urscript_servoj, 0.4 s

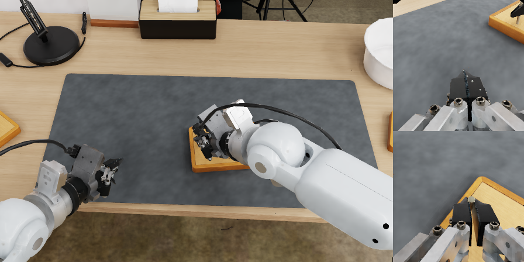R joints 7 61 -49 84 78 -36 13, 665 31 45, 56 48 -67, 67 -74 2, 6. L joints 49 -39 -10 -107 -50 34 3, 591 196 61, 78 -41 -48, -48 -88 -3, 0. Camera 78 17 841, 61 2 -79, 3 -100 0
servoj([0.1280, 1.0577, -0.8603, 1.4711, 1.3656, -0.6370, 0.2213]) # right
rq_move(240) # right
servoj([0.8636, -0.6838, -0.1705, -1.8682, -0.8657, 0.6015, 0.0437]) # left
rq_move(255) # left

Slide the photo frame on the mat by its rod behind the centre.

servoj([0.1606, 1.1180, -0.9184, 1.4823, 1.4415, -0.6083, 0.3067]) # right
rq_move(255) # right
servoj([0.4418, -0.6564, 0.1140, -1.6396, -0.9062, 0.7241, 0.2413]) # left
